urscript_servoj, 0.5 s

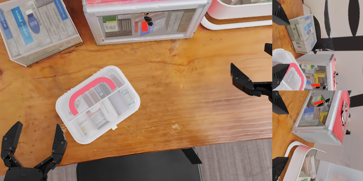R joints 32 -11 -34 -154 -6 57 46, 375 -316 207, 79 31 -53, 39 -92 5, 100. L joints 73 12 12 -143 11 -9 -6, 264 240 184, 95 -16 -28, -18 -98 -5, 93. Camera 197 -3 840, 18 -2 -98, -12 -99 0
servoj([0.5517, -0.1968, -0.5931, -2.6882, -0.1017, 0.9930, 0.8093]) # right
rq_move(19) # right
servoj([1.2718, 0.2172, 0.2158, -2.4981, 0.1881, -0.1626, -0.0987]) # left
rq_move(34) # left

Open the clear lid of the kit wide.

servoj([0.6650, -0.4549, -0.4508, -2.4219, -0.1096, 0.3897, 0.9664]) # right
rq_move(107) # right
servoj([1.5125, 0.3902, 0.4154, -2.5210, 0.1242, -0.2675, -0.1769]) # left
rq_move(170) # left
